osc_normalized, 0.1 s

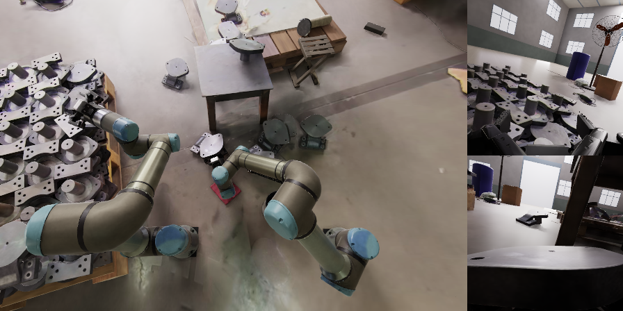R 508 261 44, 94 31 -16, 34 -92 19, 54. L 490 769 444, 48 87 -11, 87 -45 20, 88. Camera -25 115 1107, 41 2 -91, 2 -100 -2

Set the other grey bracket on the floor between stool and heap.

[0.000, 0.000, 0.000, -0.004, -0.004, 0.000, 0.66, 0.000, 0.000, 0.000, 0.000, 0.000, 0.000, -1.00]
